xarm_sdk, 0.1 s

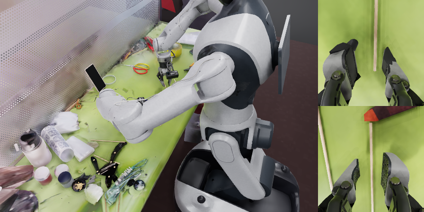R 341 -170 24, -24 28 -93, 76 65 0, 31. L 373 176 33, -15 -42 -89, -68 70 -21, 31. Camera -107 855 1010, 30 -62 -72, -90 -44 0
right.set_servo_cartesian([340.7, -169.9, 24.0, -179.9, -21.5, 130.9])
right.set_gripper_position(217)
left.set_servo_cartesian([372.6, 175.6, 33.4, -166.5, -23.3, -141.0])
left.set_gripper_position(216)

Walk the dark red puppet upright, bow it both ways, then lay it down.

right.set_servo_cartesian([341.2, -172.8, 18.5, -179.6, -20.8, 131.2])
right.set_gripper_position(210)
left.set_servo_cartesian([370.4, 175.9, 25.4, -167.0, -23.4, -141.3])
left.set_gripper_position(210)
